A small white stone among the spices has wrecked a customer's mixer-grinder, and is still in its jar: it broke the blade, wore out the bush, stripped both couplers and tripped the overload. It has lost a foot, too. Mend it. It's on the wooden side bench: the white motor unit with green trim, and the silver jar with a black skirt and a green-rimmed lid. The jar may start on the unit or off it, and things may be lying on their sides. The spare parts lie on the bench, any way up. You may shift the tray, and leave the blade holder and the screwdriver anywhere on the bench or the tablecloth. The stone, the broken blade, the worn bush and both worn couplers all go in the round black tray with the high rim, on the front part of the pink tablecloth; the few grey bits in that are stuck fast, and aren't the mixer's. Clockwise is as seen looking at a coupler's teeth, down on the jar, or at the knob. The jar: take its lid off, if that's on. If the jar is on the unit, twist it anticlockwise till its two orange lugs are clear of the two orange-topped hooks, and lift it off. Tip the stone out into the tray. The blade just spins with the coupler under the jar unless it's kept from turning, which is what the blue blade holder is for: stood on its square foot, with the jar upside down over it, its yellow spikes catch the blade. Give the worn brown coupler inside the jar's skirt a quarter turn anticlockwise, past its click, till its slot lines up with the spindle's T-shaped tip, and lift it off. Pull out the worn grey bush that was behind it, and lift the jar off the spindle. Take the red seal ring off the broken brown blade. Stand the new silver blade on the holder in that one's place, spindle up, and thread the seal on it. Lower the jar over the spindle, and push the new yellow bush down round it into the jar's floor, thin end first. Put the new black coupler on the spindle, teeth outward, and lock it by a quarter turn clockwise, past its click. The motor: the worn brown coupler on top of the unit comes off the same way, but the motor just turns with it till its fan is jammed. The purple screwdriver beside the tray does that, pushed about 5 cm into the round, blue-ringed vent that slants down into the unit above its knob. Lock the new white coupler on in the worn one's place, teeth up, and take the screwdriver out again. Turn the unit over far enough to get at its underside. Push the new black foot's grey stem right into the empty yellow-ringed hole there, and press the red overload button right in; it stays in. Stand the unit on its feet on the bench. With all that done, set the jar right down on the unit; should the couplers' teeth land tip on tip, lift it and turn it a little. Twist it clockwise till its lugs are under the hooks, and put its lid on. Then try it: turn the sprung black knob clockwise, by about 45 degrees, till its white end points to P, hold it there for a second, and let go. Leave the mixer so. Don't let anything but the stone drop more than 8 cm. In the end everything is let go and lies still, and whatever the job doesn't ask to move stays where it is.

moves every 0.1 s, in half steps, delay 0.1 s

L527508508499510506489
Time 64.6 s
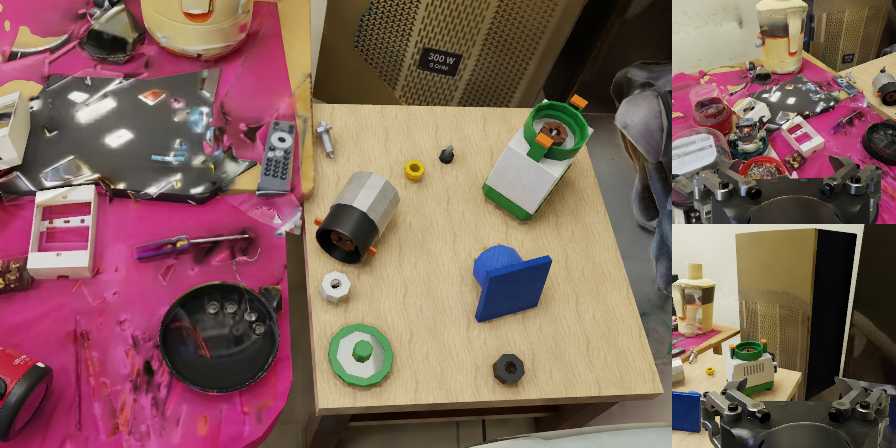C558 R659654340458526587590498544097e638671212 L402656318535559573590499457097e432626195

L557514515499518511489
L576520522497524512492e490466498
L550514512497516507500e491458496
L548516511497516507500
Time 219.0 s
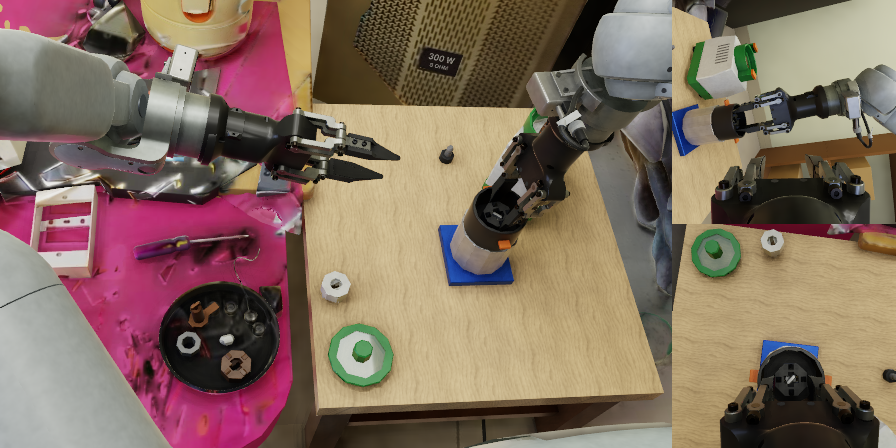C558 R577694371483598497485500599035e645566324 L536660363598518498518403485045e445574312

R500502500500536500490
R500504500500536500490e498488495
R501504498502538501490e492480494
R504504500501536498490
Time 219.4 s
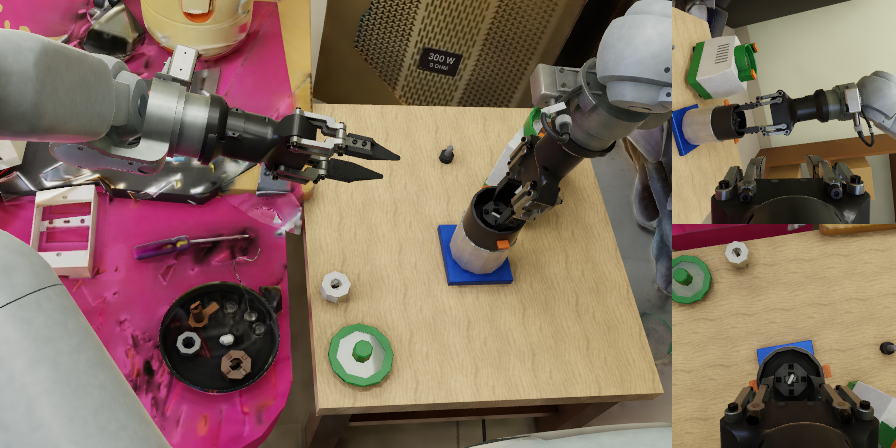C558 R577694372482598502514501599035e647566323 L536660363598518498518403485045e445574312

R505504498501536498490
R503502499500538500490
R503502497500538500490e470464497
R505504498501536498490e463462498
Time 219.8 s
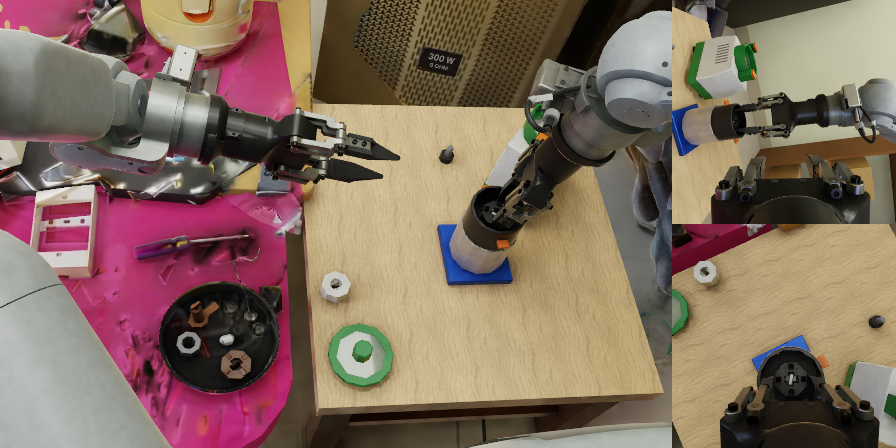C558 R577694372483598508545501590035e645563322 L536660363598518498518403485045e445574312

R505504498500534496490
R503504497499520497490
R503502497
R503502497e493494501
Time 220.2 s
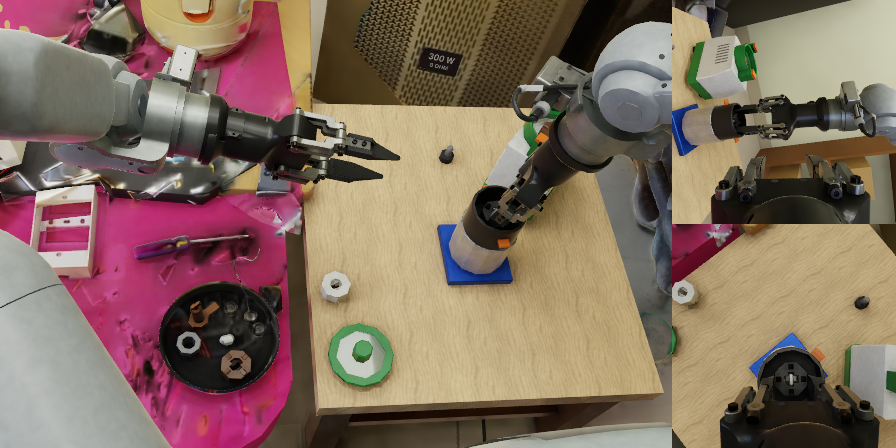C558 R577694372485598509555500584035e642560322 L536660363598518498518403485045e445574312

R503502497e491494500
R503504497
R503504497
R503502499
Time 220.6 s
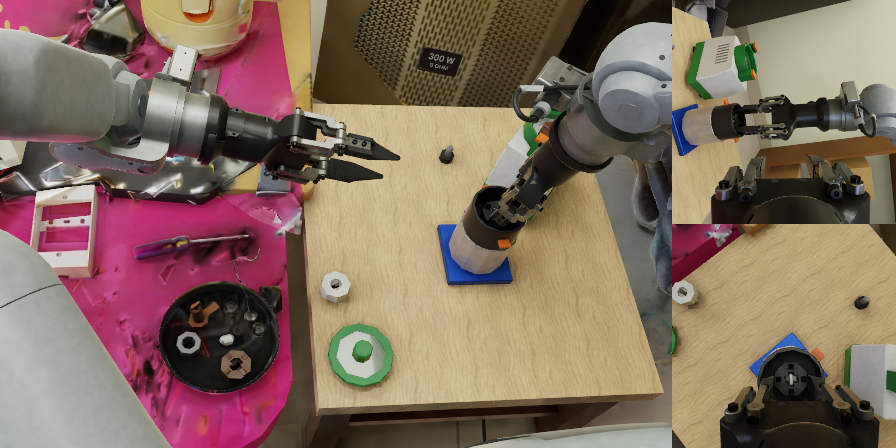C558 R577694372485598510555500584035e641559322 L536660363598518498518403485045e445574312

R503502499
R503502497
R503502497
R503504499
R503504497
R503502497
R503502499501500498514
R503502499501500498509
R503504497500500500507
R502502496
R503502497
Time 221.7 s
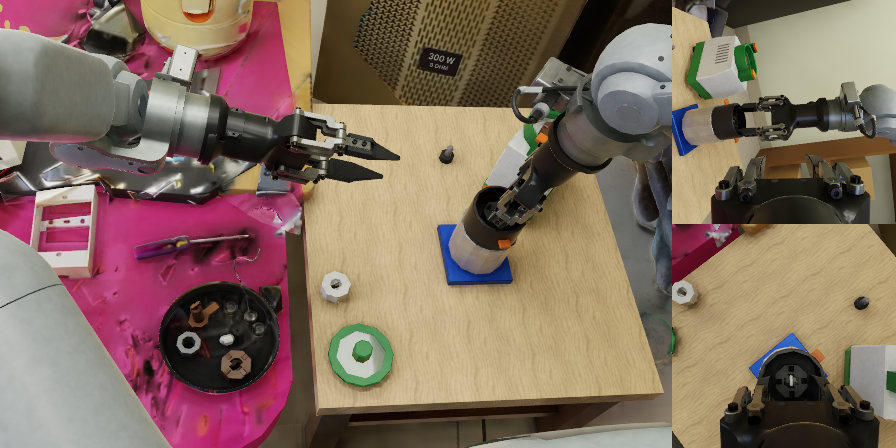C558 R577694372485598510555500584043e641558321 L536660363598518498518403485045e445574312

R503502497
R507474494
R512444492
R510424502501494498500e471428458
R510422507500490496500e453424459
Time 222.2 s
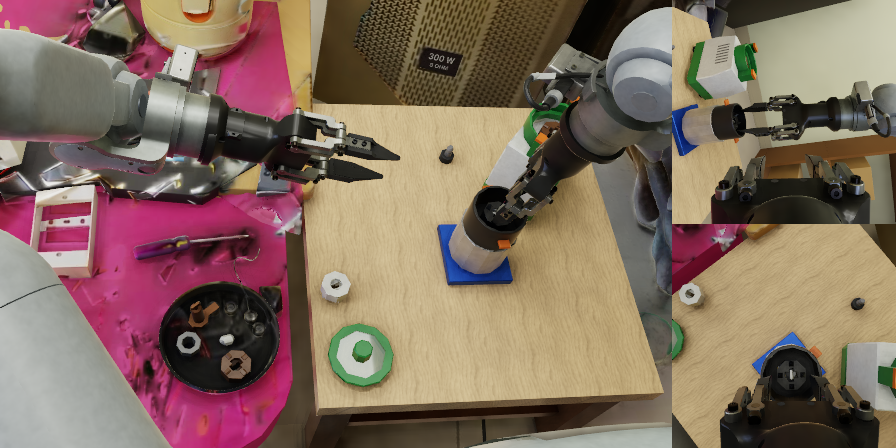C558 R578682371484598508553501585043e639552317 L536660363598518498518403485045e445574312

R507432532502478490500
R501442551503468488500
R493464563502466490500e423476513
R486482568503466493500e409484522
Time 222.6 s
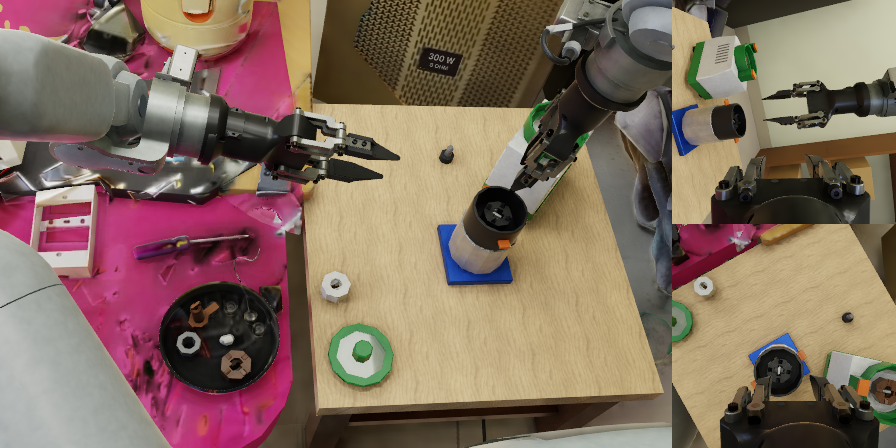C558 R576673380487599506532498595043e628546316 L536660363598518498518403485045e445574312

R498508572503466488500
R496524571501466487500
R497518545501482494500
R495520544500482496500
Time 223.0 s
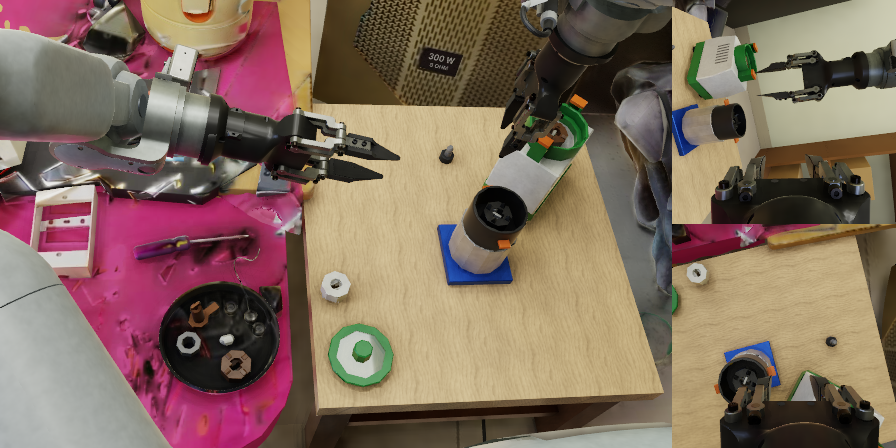C558 R575676390492600505514496599043e617548322 L536660363598518498518403485045e445574312

R494534552499474493500
R494532546501480494500
R493532543502480496500e495550535
R495544548501476494500e500566542
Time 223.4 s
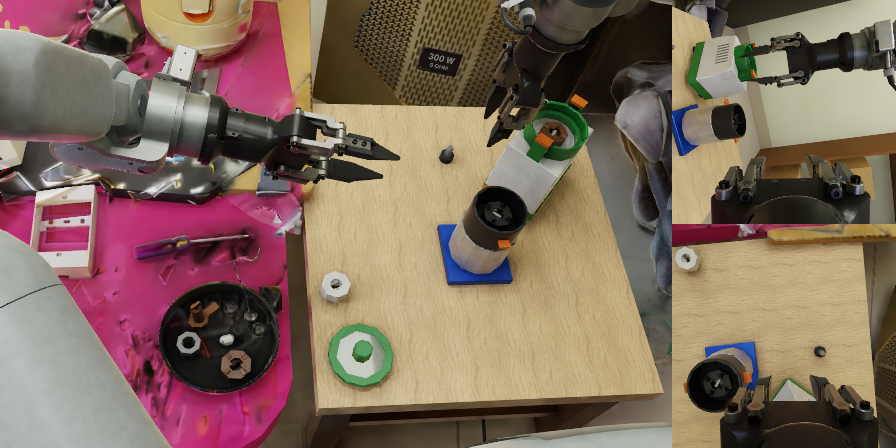C558 R574682398496600503497496600043e611556329 L536660363598518498518403485045e445574312

R488548541499480497500
R488546541499480497500
R491552540499480497500
R493558534500482496500e496574533
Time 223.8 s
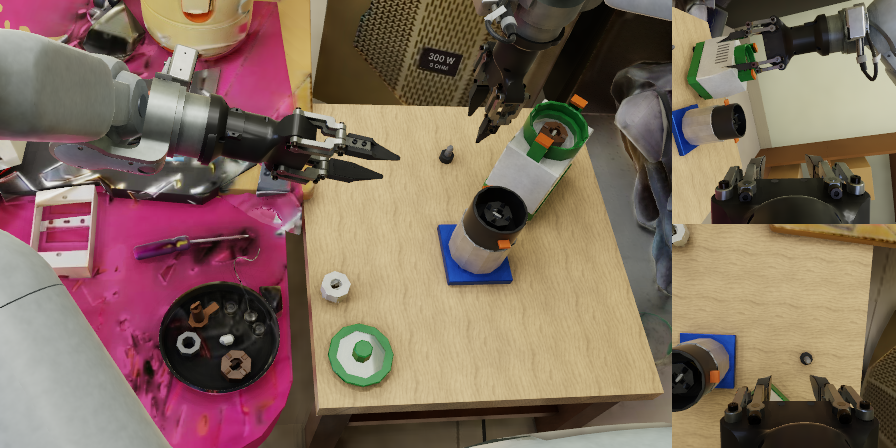C558 R572694406498600501480499598043e610569336 L536660363598518498518403485045e445574312

R500536524500488496500e512554521
R488526516499494502500
R495526520502492501500
R499532513500492500500
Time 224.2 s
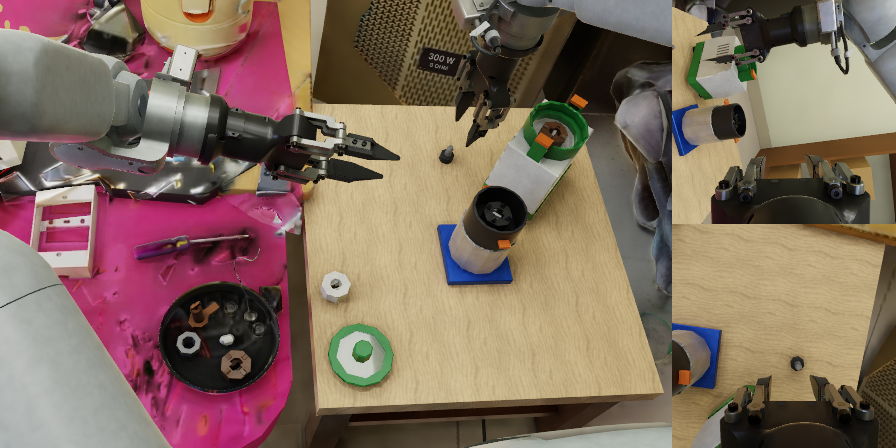C558 R572700409499600501474499597043e609577340 L536660363598518498518403485045e445574312

R498526510499494497500e508536510
R502518510501496498500e514534509
R490514507501498503500
R498510508500496500500
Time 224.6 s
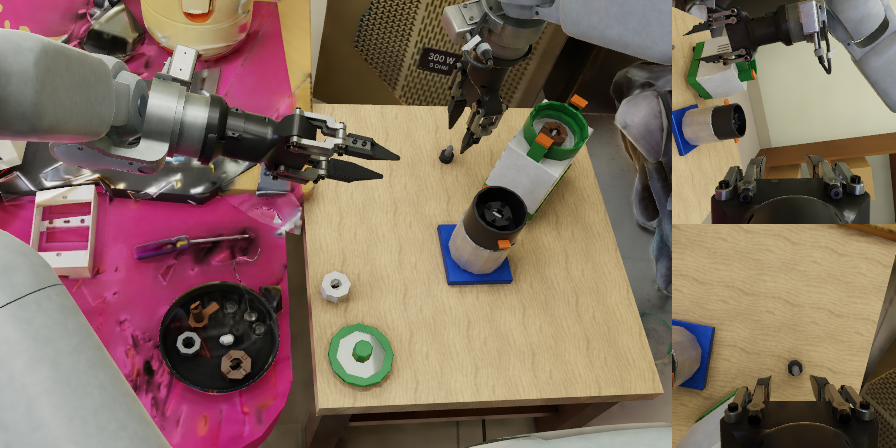C558 R571705411500600500470500595043e609584342 L536660363598518498518403485045e445574312

R499512506
R500510504e511522505
R502510505500498500500e515524505
R496510505499498502500
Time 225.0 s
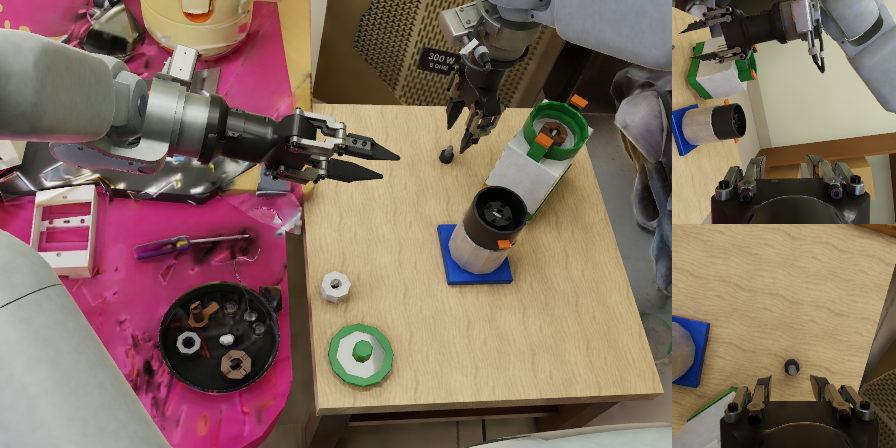C558 R571707411500600500468500595043e610586342 L536660363598518498518403485045e445574312

R500504504
hold
Re506506501
Re506506501
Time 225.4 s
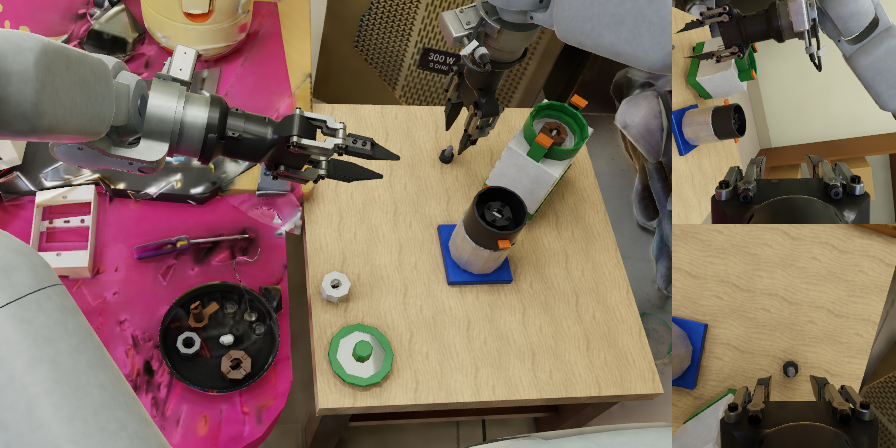C558 R571707412501600500468500595043e610588343 L536660363598518498518403485045e445574312

hold
hold
hold
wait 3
R500518500500494500489
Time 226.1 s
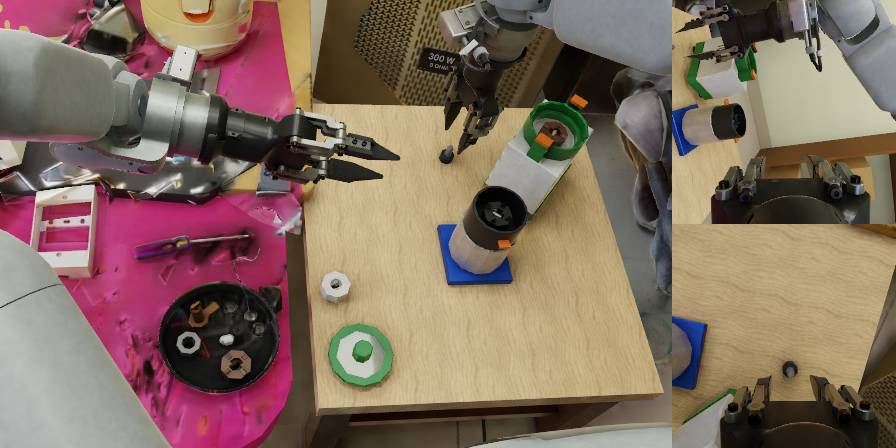C558 R571707412500600500468500595043e611589343 L536660363598518498518403485045e445574312

R502530501500490500489
R501532503500490500492
R502520505502492501500
R500516504e510524502
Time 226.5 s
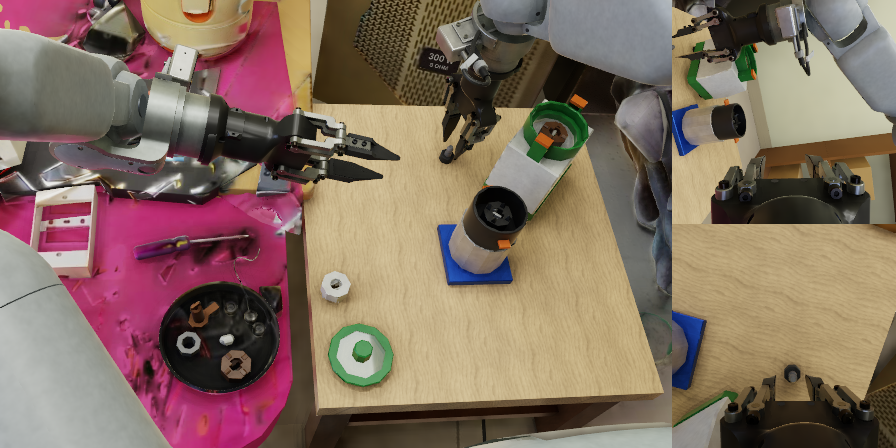C558 R571713412500600500462500592032e611593343 L536660363598518498518403485045e445574312

R501516503e512526503
R496514500
R498508504
R500508504
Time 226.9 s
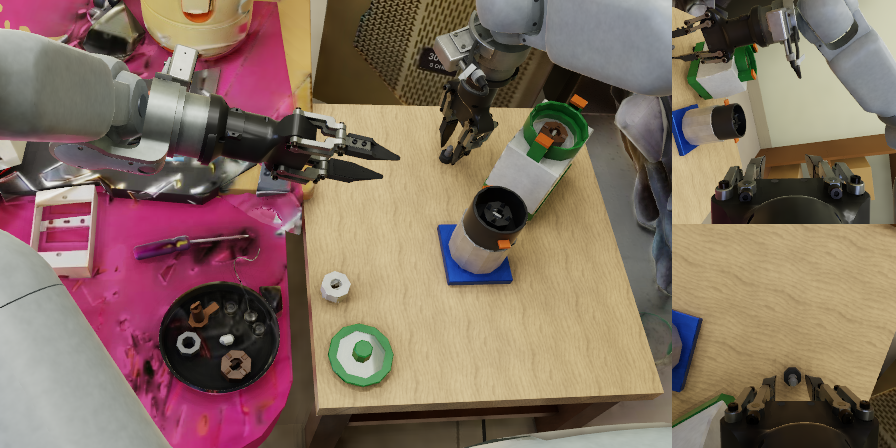C558 R572716412500600500461500592032e612596344 L536660363598518498518403485045e445574312

R498510504
R498510504e506522501
R498506504e508520502
R496500500
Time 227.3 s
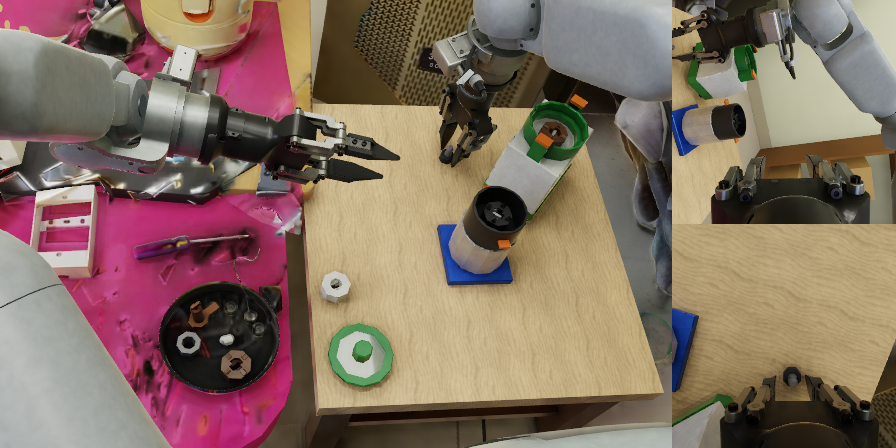C558 R572718411500600500461500592032e613598344 L536660363598518498518403485045e445574312

R500496504
R500498504
R500498504
R498498504
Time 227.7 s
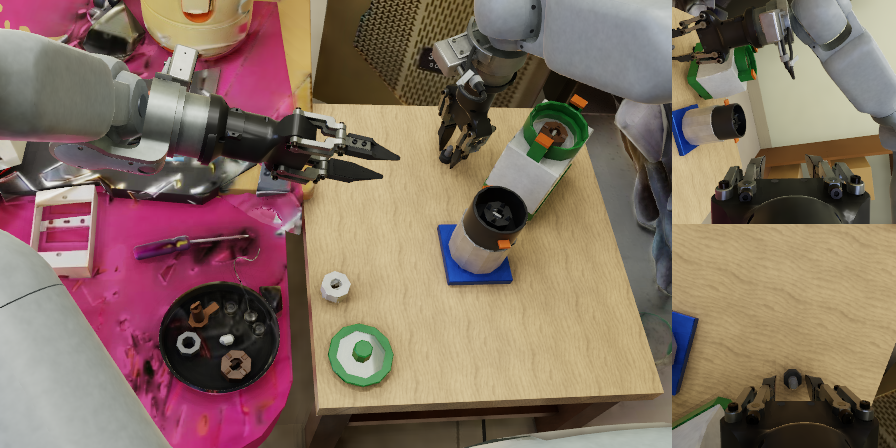C558 R572718412500600500461500592032e613599344 L536660363598518498518403485045e444575312

R499498502
hold
R499498502500500500468 L493496510503494488487
R499498502500500500468 L488494521506486478487
R499498502500500500478 L484496526503482475490
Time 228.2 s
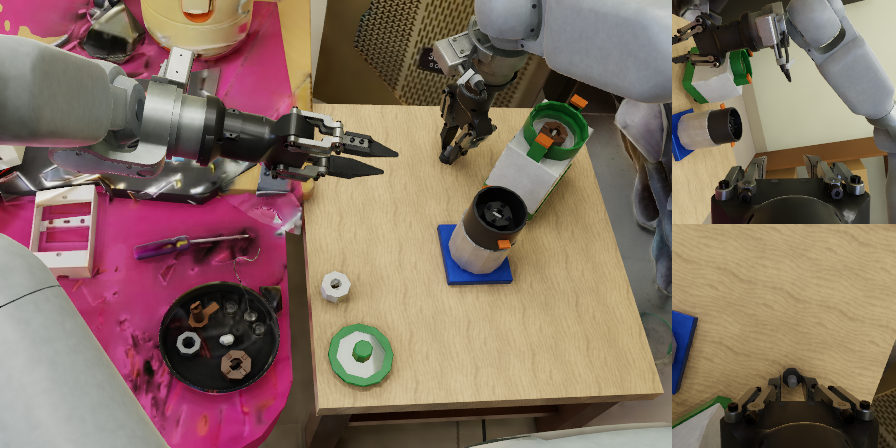C558 R572718412500600500462500592019e613599344 L534659366600509504509402484034e441580312

R497500501500500500482 L486490525505482476500
R496474500500500500482 L486492525505482476500e455566477
R496446500500500500482 L486492525505482476500e453576474
R485434489498500514490e553472489 L490494517503490484500
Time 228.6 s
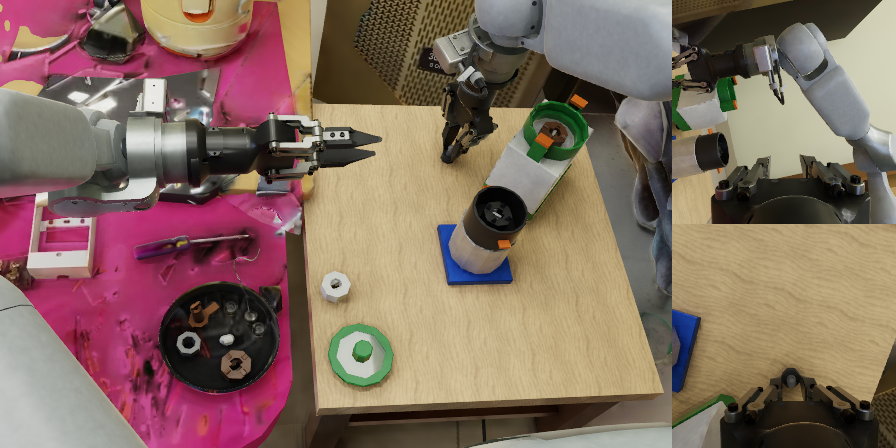C558 R571711412499600499461500592019e618596343 L531658370598493516496402482032e436589309

R477440474496500529490e583482483 L499492506503498495500
R475448464493502539490 L503494503e486514487
R472446465495502540490 L504496502e482518483
R475450464493502539490 L501496503
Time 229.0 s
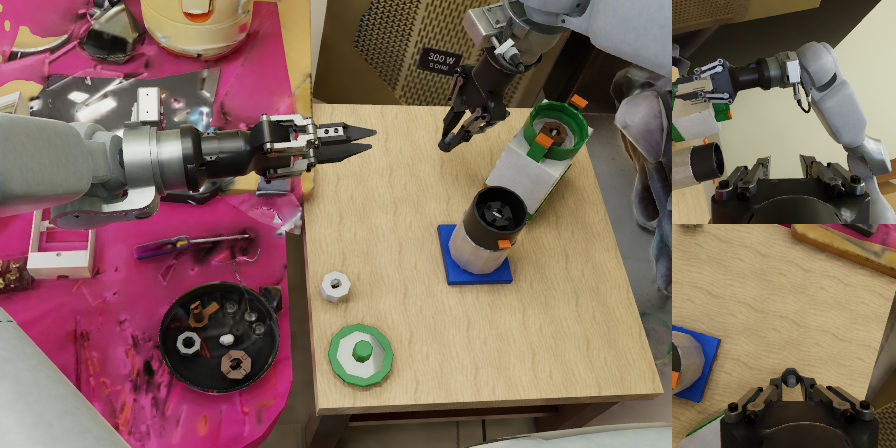C558 R565701405474596495462495592019e631594339 L531658371598492517495402481032e433593307

R475450464493502539490 L502496501
R476448467494502537490
R474448466494502537490
R474450466493502539490 Le490512489
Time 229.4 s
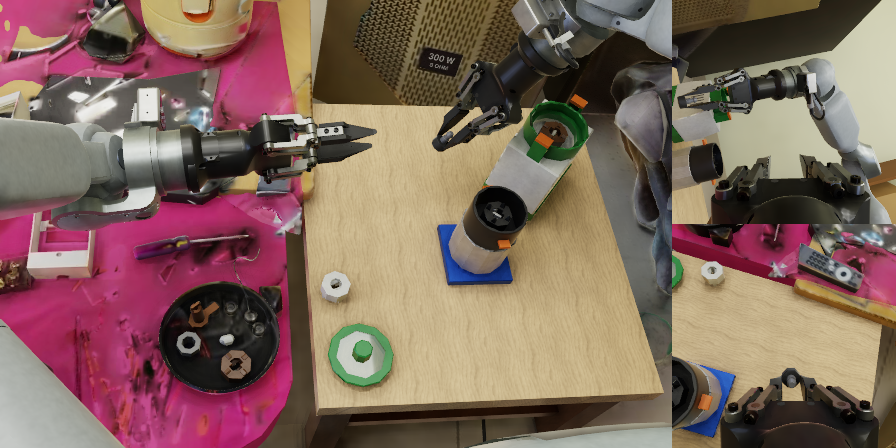C558 R559691398449586491465489593019e644595333 L532658371598492516495402481032e431595306

R477452465491502538490 Le488514488
R477452465492502536490 L499496502
R474450466494502537490
R474450466494502537490
